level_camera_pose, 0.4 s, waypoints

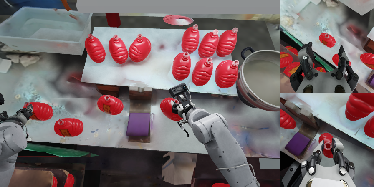R 163 771 300, -32 67 67, 90 0 43, 23. L -487 686 221, -39 67 63, 85 0 52, 79. Camera 923, 0 92 40, 100 0 0
R541693325468567567590500543023 L378671305461567563585500552079

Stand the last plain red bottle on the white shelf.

R541683325468567567590500543000 L378671305461567563585500552080
